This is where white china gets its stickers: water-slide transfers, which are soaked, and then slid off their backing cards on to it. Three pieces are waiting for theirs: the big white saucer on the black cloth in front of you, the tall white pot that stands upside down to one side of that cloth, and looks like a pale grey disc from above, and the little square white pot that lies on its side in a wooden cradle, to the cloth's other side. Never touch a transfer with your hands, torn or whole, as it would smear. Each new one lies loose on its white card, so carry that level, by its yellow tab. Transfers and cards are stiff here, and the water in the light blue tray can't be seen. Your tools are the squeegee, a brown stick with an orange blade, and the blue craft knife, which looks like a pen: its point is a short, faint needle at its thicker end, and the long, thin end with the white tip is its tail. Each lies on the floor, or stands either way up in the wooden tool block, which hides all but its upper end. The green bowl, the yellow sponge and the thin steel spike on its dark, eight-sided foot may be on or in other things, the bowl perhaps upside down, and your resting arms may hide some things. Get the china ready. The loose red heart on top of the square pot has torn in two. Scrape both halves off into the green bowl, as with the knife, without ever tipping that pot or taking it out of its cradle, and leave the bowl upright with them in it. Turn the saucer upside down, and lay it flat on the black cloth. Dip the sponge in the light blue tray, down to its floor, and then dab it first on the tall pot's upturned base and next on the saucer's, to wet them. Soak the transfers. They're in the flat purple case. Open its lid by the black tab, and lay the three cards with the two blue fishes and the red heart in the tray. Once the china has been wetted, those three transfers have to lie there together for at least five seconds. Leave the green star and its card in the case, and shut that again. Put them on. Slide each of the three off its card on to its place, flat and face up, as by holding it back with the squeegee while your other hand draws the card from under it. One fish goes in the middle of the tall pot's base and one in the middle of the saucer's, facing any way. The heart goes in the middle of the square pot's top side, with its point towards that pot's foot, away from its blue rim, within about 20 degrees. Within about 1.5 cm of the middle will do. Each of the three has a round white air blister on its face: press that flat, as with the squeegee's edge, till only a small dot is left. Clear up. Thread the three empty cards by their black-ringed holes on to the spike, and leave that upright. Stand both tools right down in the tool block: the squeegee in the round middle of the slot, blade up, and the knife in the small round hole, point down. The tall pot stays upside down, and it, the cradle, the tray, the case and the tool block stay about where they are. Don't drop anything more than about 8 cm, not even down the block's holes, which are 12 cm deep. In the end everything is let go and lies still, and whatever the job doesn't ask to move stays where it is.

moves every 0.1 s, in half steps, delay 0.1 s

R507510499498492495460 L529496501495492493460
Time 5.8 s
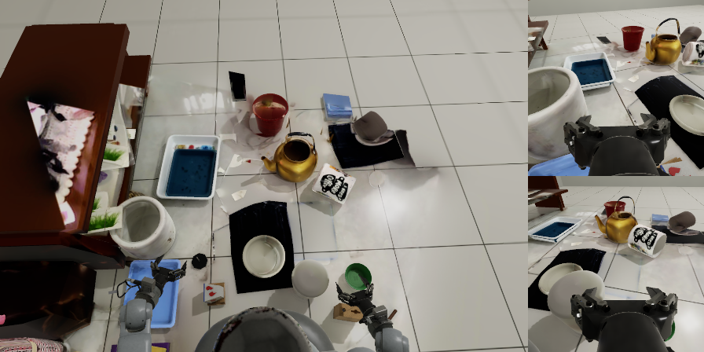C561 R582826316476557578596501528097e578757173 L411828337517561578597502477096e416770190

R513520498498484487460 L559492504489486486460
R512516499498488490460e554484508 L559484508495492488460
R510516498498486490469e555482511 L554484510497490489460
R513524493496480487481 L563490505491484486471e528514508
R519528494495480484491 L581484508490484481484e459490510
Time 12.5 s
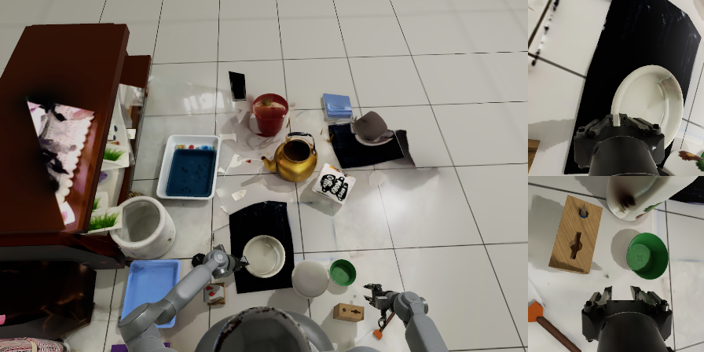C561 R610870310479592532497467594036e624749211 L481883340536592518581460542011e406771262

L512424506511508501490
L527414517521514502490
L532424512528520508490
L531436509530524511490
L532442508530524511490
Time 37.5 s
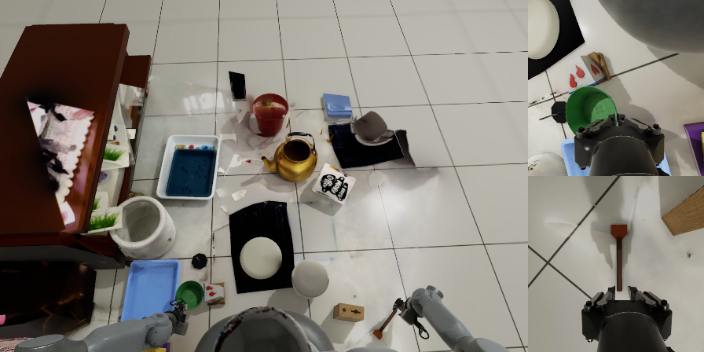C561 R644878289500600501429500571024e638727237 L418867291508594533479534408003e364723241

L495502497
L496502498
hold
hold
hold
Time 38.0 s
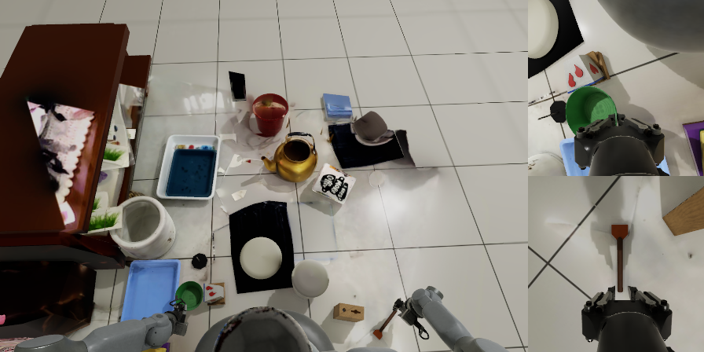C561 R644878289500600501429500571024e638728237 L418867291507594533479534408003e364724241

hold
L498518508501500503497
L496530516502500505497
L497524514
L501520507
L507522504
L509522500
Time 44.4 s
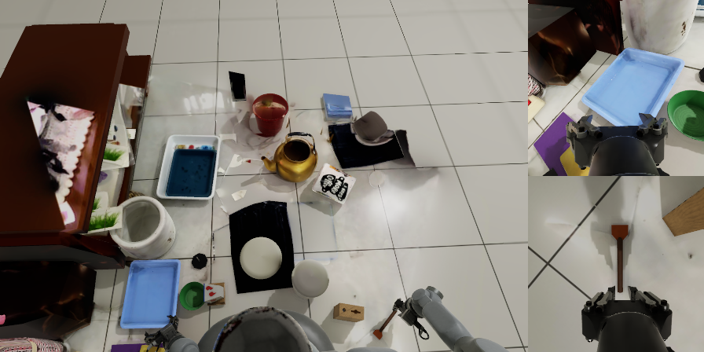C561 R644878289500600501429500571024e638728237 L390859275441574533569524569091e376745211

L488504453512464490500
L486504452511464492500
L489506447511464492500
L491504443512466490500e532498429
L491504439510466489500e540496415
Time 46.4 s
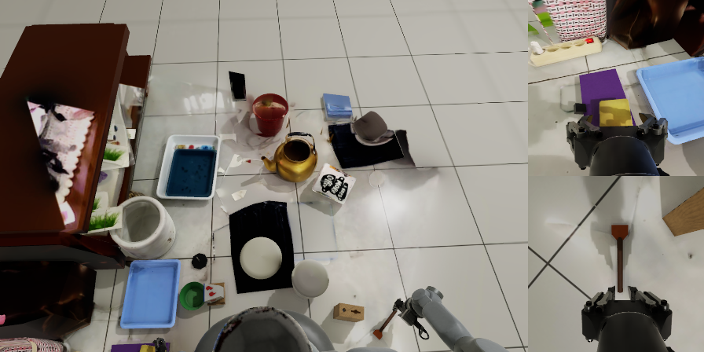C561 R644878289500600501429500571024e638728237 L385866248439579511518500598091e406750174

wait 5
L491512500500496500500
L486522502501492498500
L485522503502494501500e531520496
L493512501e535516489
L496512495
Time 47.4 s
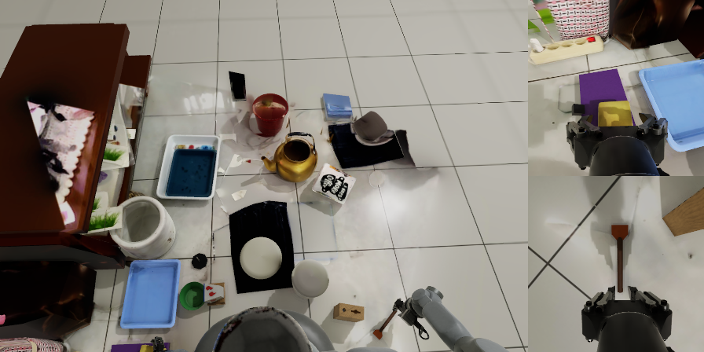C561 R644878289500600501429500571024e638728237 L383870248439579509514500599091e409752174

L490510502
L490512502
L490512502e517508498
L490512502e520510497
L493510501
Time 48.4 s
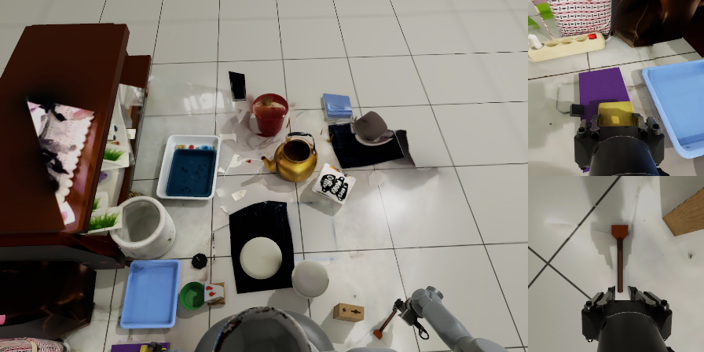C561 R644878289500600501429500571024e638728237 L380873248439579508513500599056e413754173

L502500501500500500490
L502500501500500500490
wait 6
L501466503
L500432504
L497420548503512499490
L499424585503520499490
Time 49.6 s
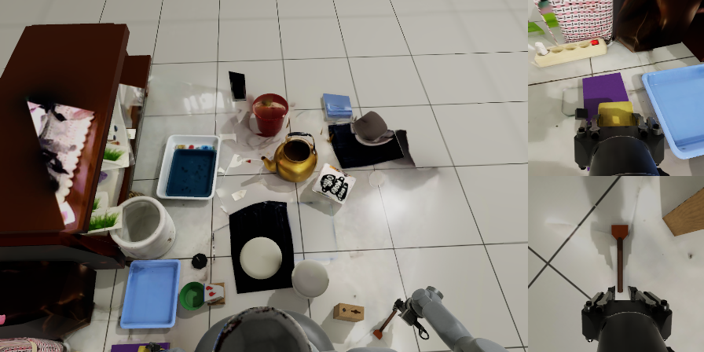C561 R644878289500600501429500571024e638728237 L380863250439579509516501599056e410752173

L497442589503520499490e475500518
L499460580503518499490e485510519
L496468572502514501490
L496476552502510501490
L497480553502514501490
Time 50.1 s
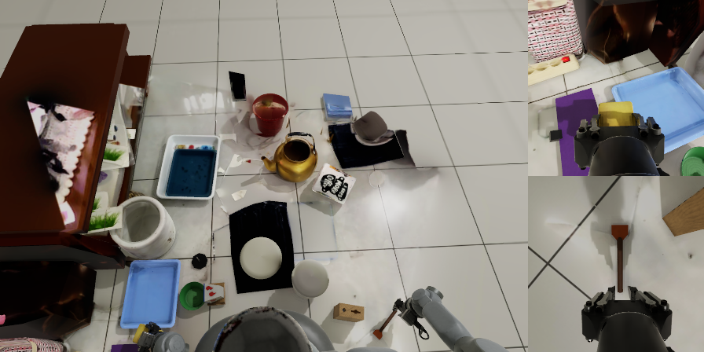C561 R644878289500600501429500571024e638728237 L380853269441579518530500596056e403751177

L498480560500518500490
L497474575503522499490
L498482551503514499490
L498486551502516501490e487502516
L501490564500526500490
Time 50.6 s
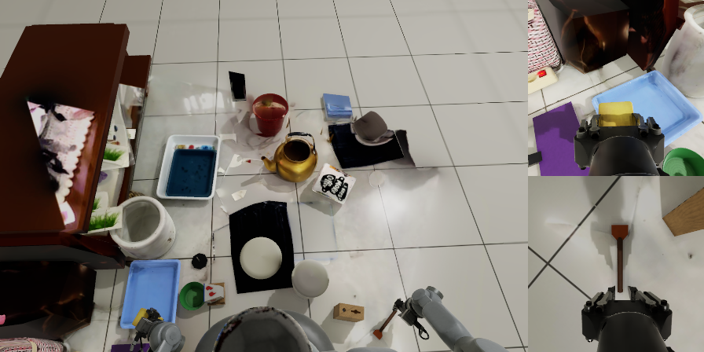C561 R644878289500600501429500571024e638728237 L380849283445579527544500590056e397751183

L494486567502526501490
L494492564500526500490
L495498570500530500490
L495498554499524502490
L495504549499526502490
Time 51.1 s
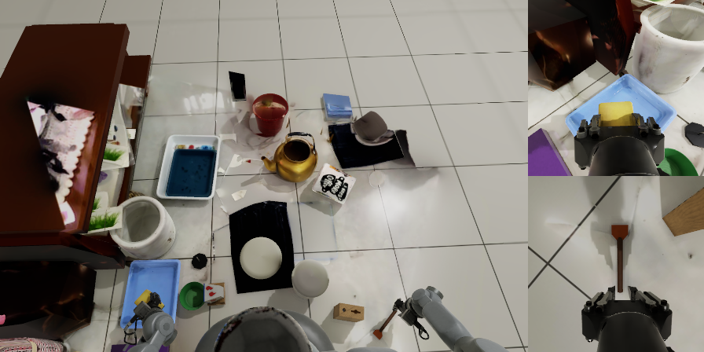C561 R644878289500600501429500571024e638728237 L379847300453579540565500576056e390750190

L499510563500534500490e474490529
L491506543499522502490e484496519
L492516537500522500490
L498528551500534500490
L490550537499534502490
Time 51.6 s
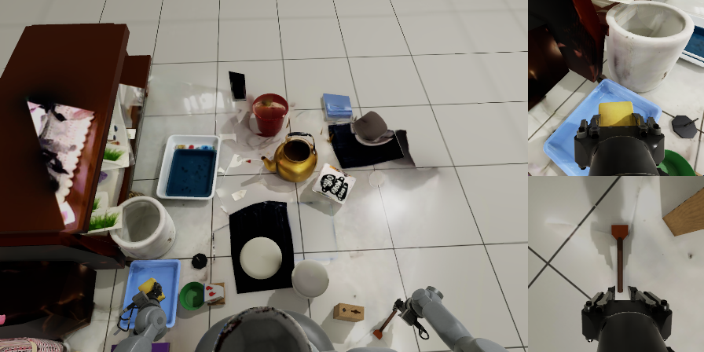C561 R644878289500600501429500571024e638728237 L380851314467579552583499555056e384748197

L493568519499528502490
L492566503496522503490
L492564498497518501490
L491564495499516502490
L492564489497514501490
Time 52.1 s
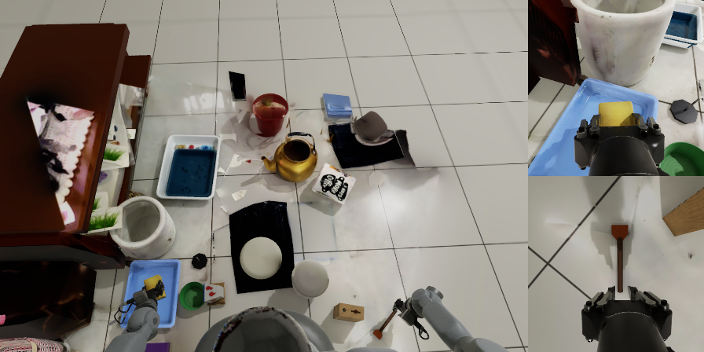C561 R644878289500600501429500571024e638728237 L380868317479578558594500535056e382750204

L496548491498510499490
L493536496e516520504
L497534496499502502490e517522502
L498530495498502499490
L496518498
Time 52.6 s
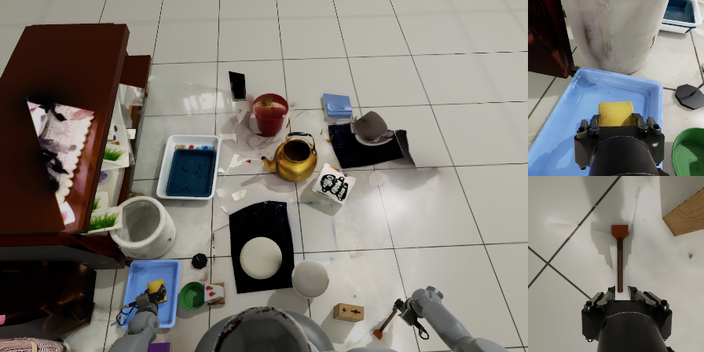C561 R644878289500600501429500571024e638728237 L380876316482579559595500531056e385754206

L496514498
L500516500
L498516499
L498516499
L498516499
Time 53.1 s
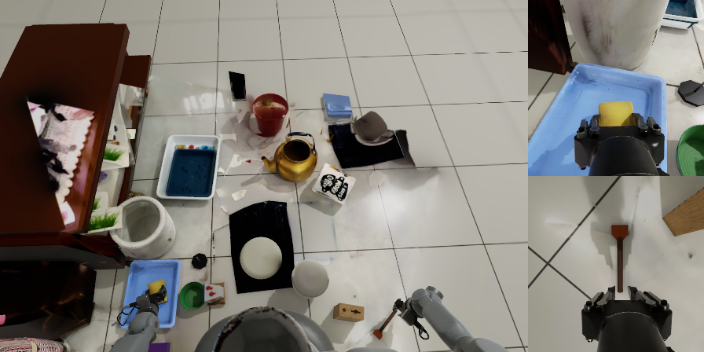C561 R644878289500600501429500571024e638728237 L379880316482579559595500531056e386756207

L501514498500502500490
L499506497
hold
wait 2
L498506499
L498510499
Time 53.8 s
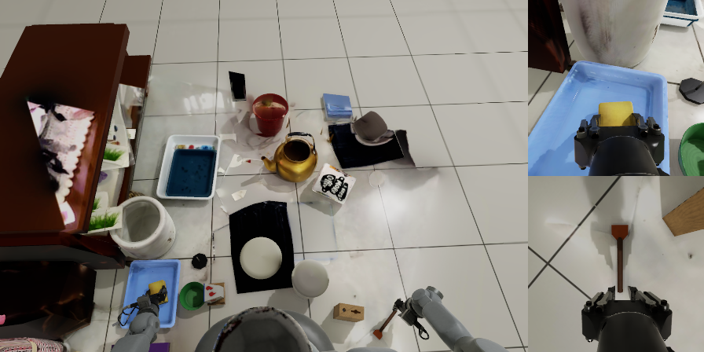C561 R644878289500600501429500571024e638728237 L379882316482579559596499530056e387757207

L498508499
L501504498
L501502498
L502502496
L502502496
L501502498
L501502498
L502502496
L502504496
L501502498
L501502498
L502504496
L502502496
L502502496
L501502498
L501502498
L502502496
L502502496
L502502496
L502502496
L502502496
L501504498
L501504498
L501502498
hold
L502470496
L504436497
L525406508502504501490
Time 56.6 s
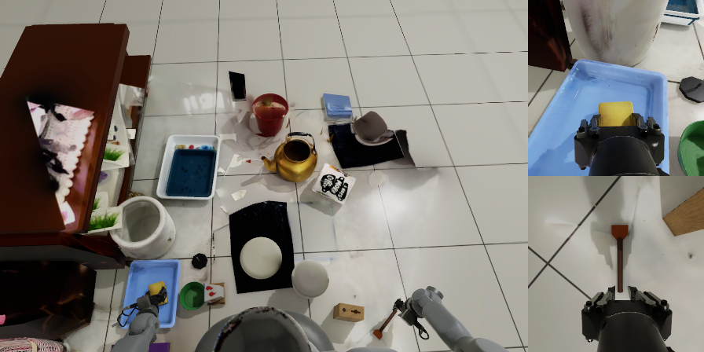C561 R644878289500600501429500571024e638728237 L379878314481580557595500530056e385754206

L550394517504508500490
L573398515504510497490
L578402514503510499490e487464477
L585404515503512499490e490472479
L583404514504512497490
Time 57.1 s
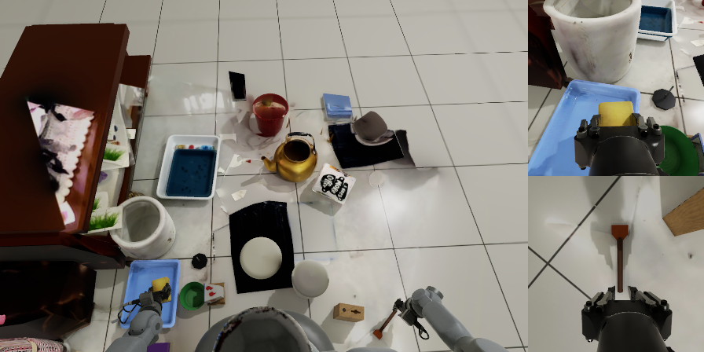C561 R644878289500600501429500571024e638728237 L394854315485580559597501523056e379743201

L585408515504512497490
L590414513503512499490
L600424511503512499490
L604430512504514497490
L594448510504512497490
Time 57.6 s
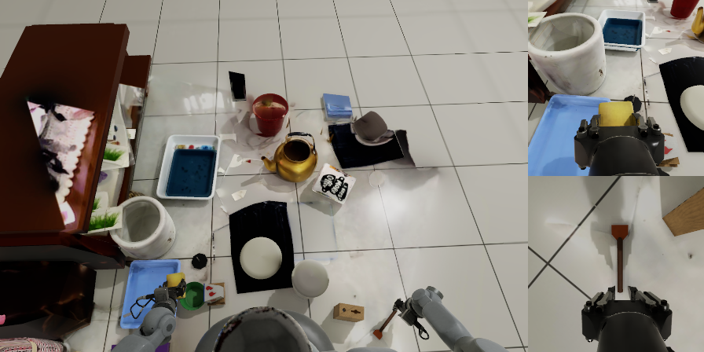C561 R644878289500600501429500571024e638728237 L416835316491579560599501513056e378741200

L579460512503510499490
L575468507501510498490
L547476509504506497490
L550484508503506499490
L562486507500508500490e505524530
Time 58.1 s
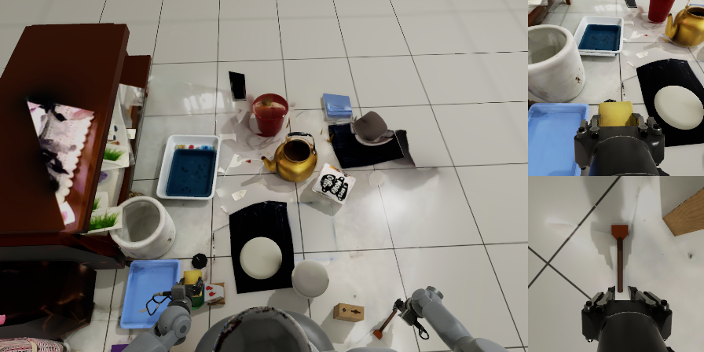C561 R644878289500600501429500571024e638728237 L432829317495579561600501506056e380747202

L579480509502510496490e504526536
L547484509503508499490
L549490505503506499490
L562490507502508501490
L579488505501510498490e515534541
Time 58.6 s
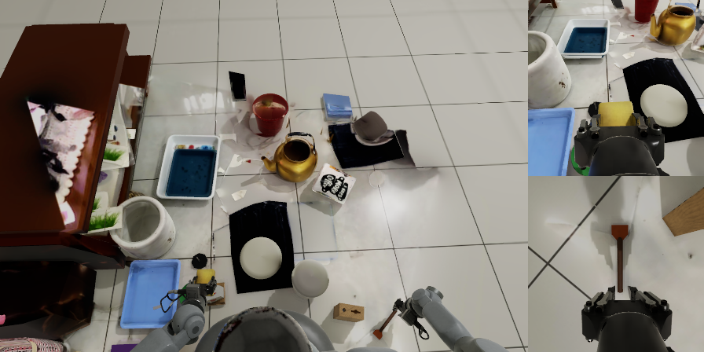C561 R644878289500600501429500571024e638728237 L447827317500579561600501499056e383753208

L548490507501506498490e495512545
L548492507501508498490
L562492507502508501490
L576492506501508498490
L547496504501506498490e501514546
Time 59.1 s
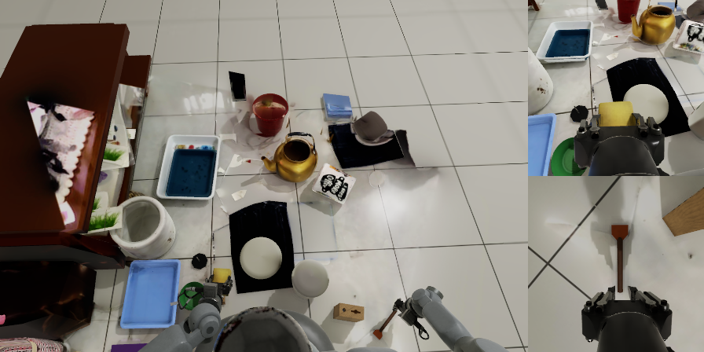C561 R644878289500600501429500571024e638728237 L464825318505579561600500492056e388761216

L542498506502506501490e496508555
L554498508501510503490
L576498506501510498490
L544498507
L546500503500506500490e509512552
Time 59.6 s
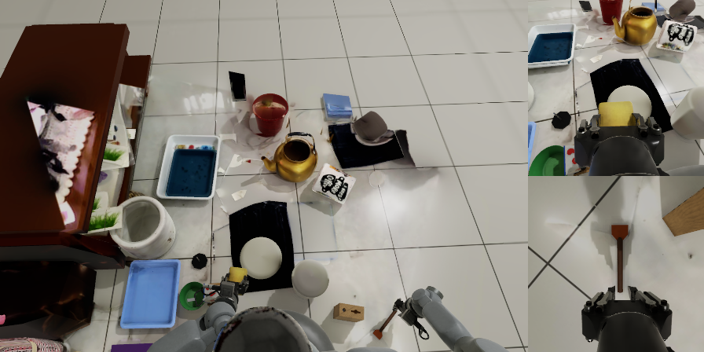C561 R644878289500600501429500571024e638728237 L477825319509579561599499486056e394768225

L557500507501508503490e515516566
L571498510502510501490
L548502503500506500490
L545502505500506500490e518510543
L557502507500508500490e525512556
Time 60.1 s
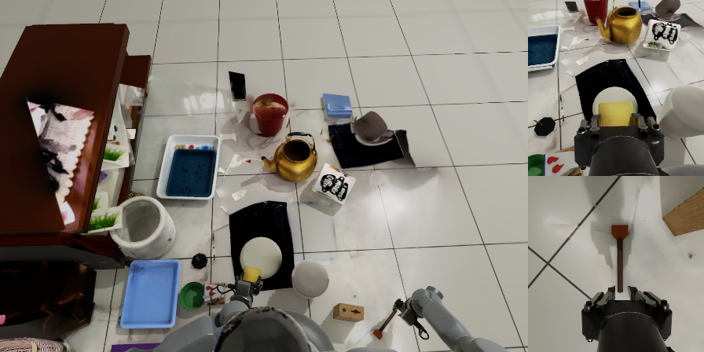C561 R644878289500600501429500571024e638728237 L491826319513579560598500479056e401773234

L571500510503510499490
L545502505
L543504504500504500490
L557502507501508503490e534510556
L573502507500510500490e539508568
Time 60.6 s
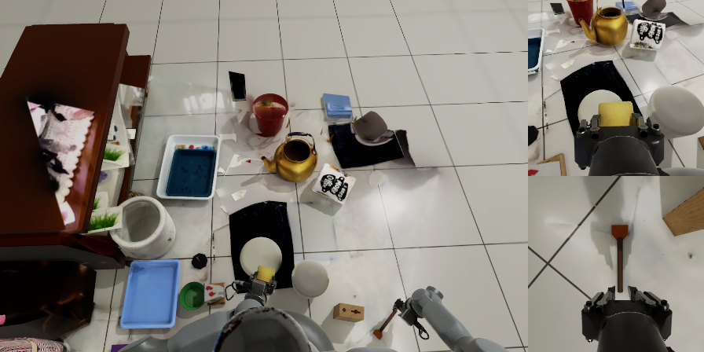C561 R644878289500600501429500571024e638728237 L507826319517579559596499472056e409777244

L543502509
L543504504502504501490
L558504505502508501490e539504547
L574502505500510500490e546502560
L539500511
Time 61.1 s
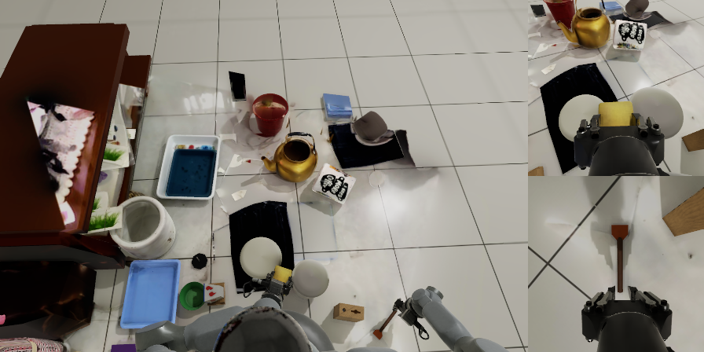C561 R644878289500600501429500571024e638728237 L522826320521579558594500466056e418779255

L544502507500506500490
L557506507500508500490e540496545
L573504507500508500490e549494557
L541502508
L542504506502506501490
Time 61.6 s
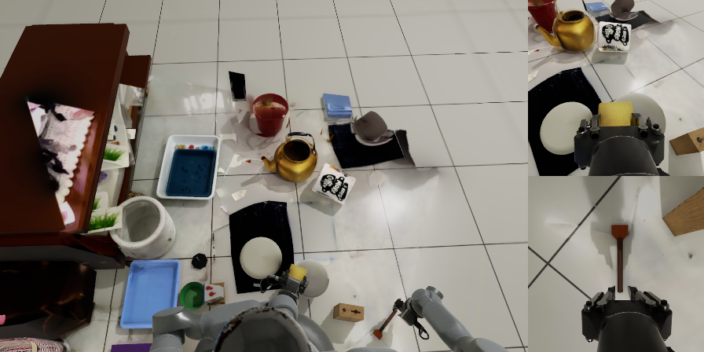C561 R644878289500600501429500571024e638728237 L536827321525579556592499460056e428778266

L555506506502508501490e539488543
L563502508502508501490e543484552
L542502511
L528514508500504500490
L522520505e512486529
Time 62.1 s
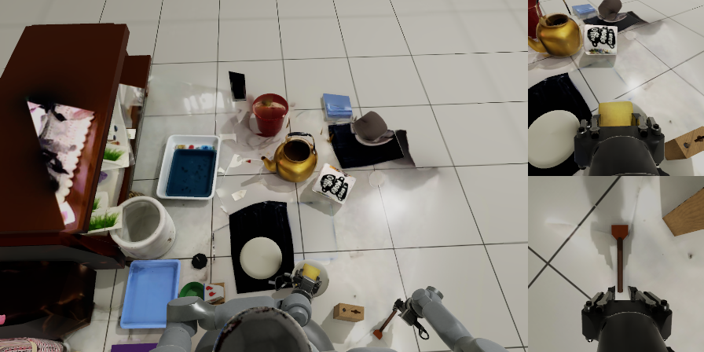C561 R644878289500600501429500571024e638728237 L549828321528579554589499454056e437776273

L516520508e512484533
L514512507502502501490
L507514504
L503514504
L502514505e501490516
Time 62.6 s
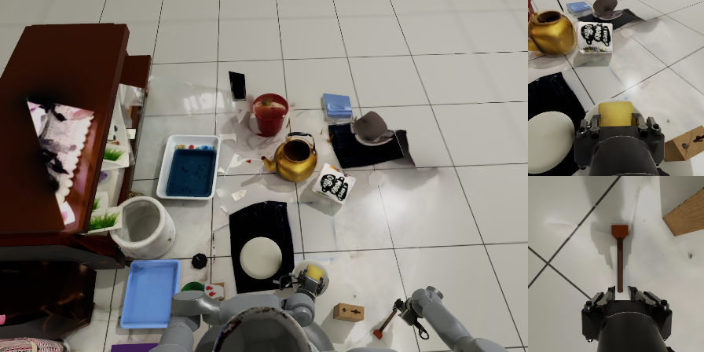C561 R644878289500600501429500571024e638728237 L551832321529579554589500454056e439775277

L500514504e500490518
L501512507
L500512504
L500506504
L499504502
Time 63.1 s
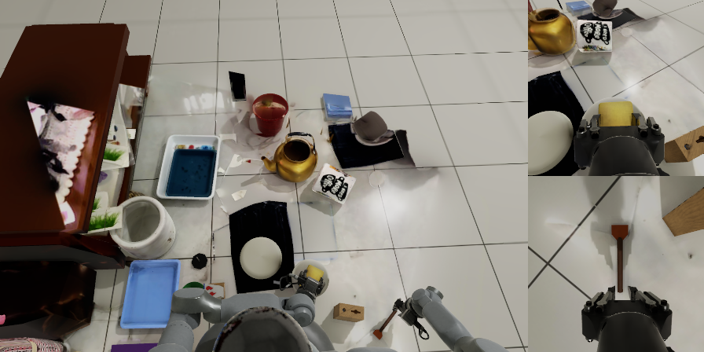C561 R644878289500600501429500571024e638728237 L552835321529579555589500454056e438773279

L499504502
L499504502
L497504501
L497504501
L497502501
L497504501
L497504501
L497502501
L497504501
L497504501
L497502501
L497504501
L497504501
L497504501
L497504501
L497502501
L490470506
L481438510500502500490
L466438527501506498490
L454460537502508496490
L439476543503508499490e426452538
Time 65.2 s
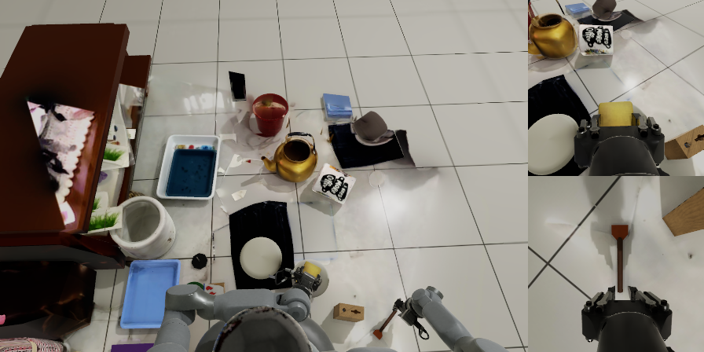C561 R644878289500600501429500571024e638728237 L544827325530579553587500451056e432770282

L461480527503506499490e450456539
L462480530503506499490
L452488527498510499490
L435486543502508501490
L459484531e453450525
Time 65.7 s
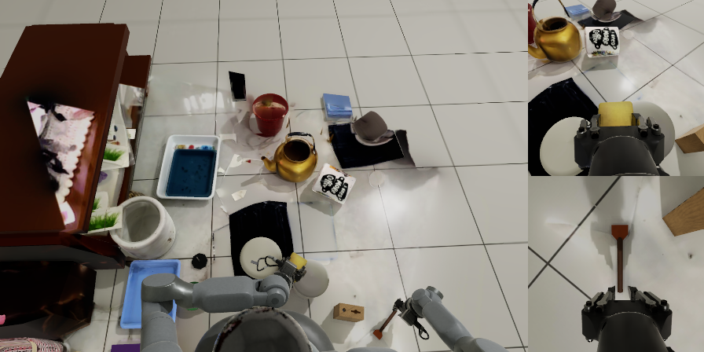C561 R644878289500600501429500571024e638728237 L531825333533580551583500445056e416759287

L463492528501506498490e456448524
L451500533501510498490
L432506544502508501490
L458502528
L460514529502504501490e472462510
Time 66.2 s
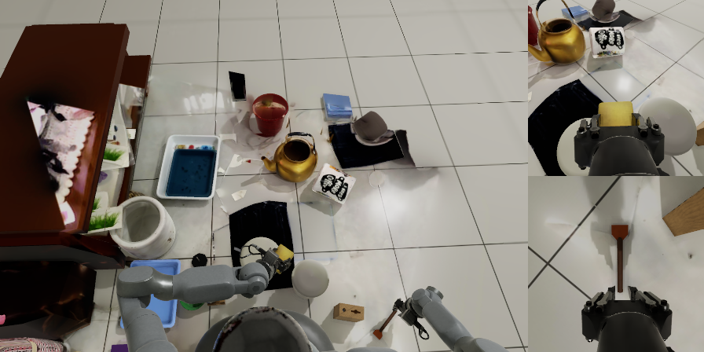C561 R644878289500600501429500571024e638728237 L519826341537579549580500440056e403749289

L458532528503506499490e471460508
L441542539504506502490
L461528523
L471534521
L479548518501502498490
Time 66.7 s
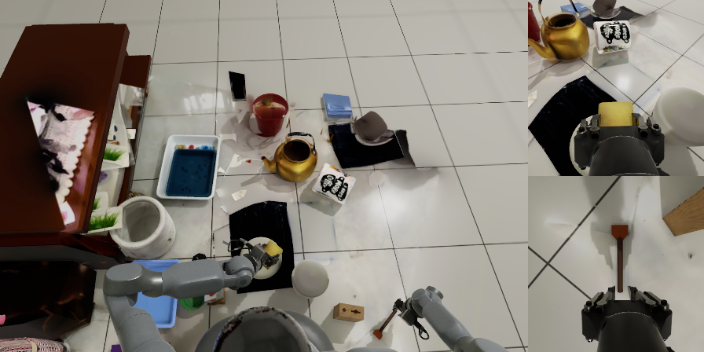C561 R644878289500600501429500571024e638728237 L511834346540578547577499436056e398743289

L468568517499504502490
L474546516
L478546516
L486556513501502498490
L477572513
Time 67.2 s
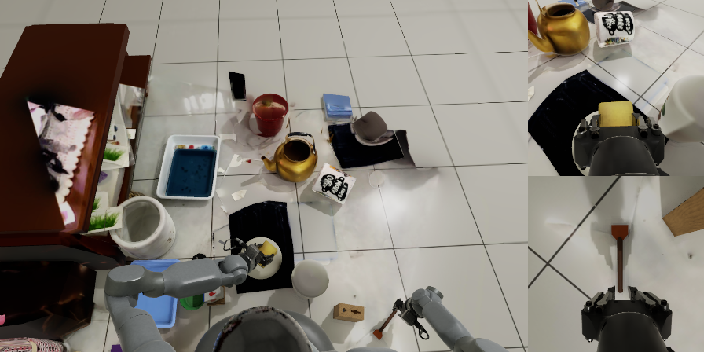C561 R644878289500600501429500571024e638728237 L506849349542579546575499434056e399745288

L480548512501502503490
L485546512
L488554514
L482562509500502500490e515530488
L484546510e511524488
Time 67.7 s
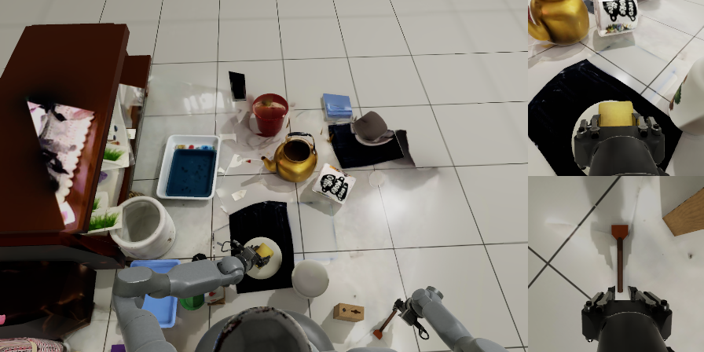C561 R644878289500600501429500571024e638728237 L501864351542579545573500432056e402750288

L490534511
L499526511
L499526506
L497518505
L498514504
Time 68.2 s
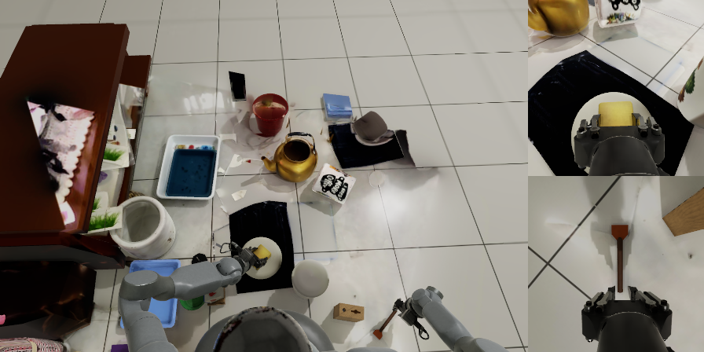C561 R644878289500600501429500571024e638728237 L500871352542579545574500433056e405754286

L501512503
L502512501
L504512502
L503512504
L502510501
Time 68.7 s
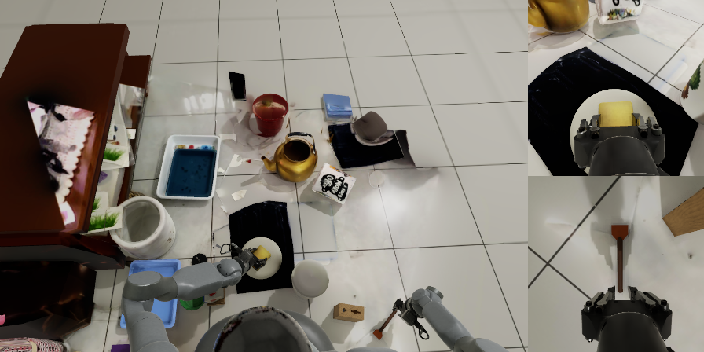C561 R644878289500600501429500571024e638728237 L500875352542579545574500433056e407755286

L500506500
hold
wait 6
L488472505
L477440513499496502490
L461442532503492499490
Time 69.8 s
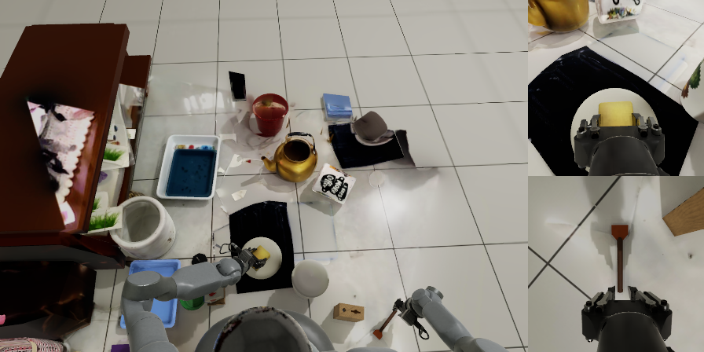C561 R644878289500600501429500571024e638728237 L495871353540580545575500434056e405754286

L462460539502490496490
L445480537500488500490
L463482532501492498490e481496485
L463486532501492498490e483500485
L450492535501490498490
